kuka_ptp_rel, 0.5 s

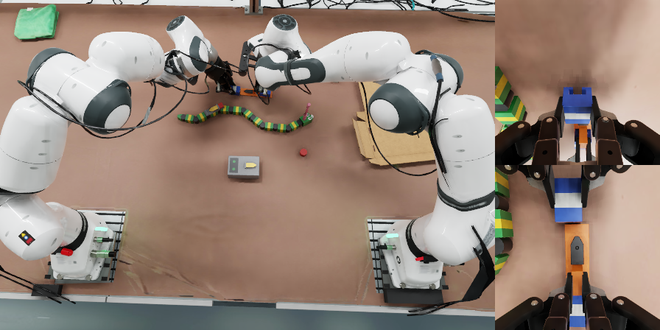R joints 32 49 10 -85 2 143 -48, 566 -30 37, 2 20 -98, 99 -11 0, 12. L joints -39 48 7 -92 -51 142 -80, 567 65 28, -5 -44 -89, 99 -10 -1, 29. Camera -142 -15 1094, 35 1 -94, 2 -100 -1

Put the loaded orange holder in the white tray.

R: PTP_REL {A1 -0.02, A2 0.08, A3 0.02, A4 0.18, A5 -0.06, A6 -0.10, A7 0.04}
R: GRIP(0.2)
L: PTP_REL {A1 -0.33, A2 0.64, A3 -0.11, A4 0.87, A5 0.20, A6 0.09, A7 -0.68}
L: GRIP(0.2)
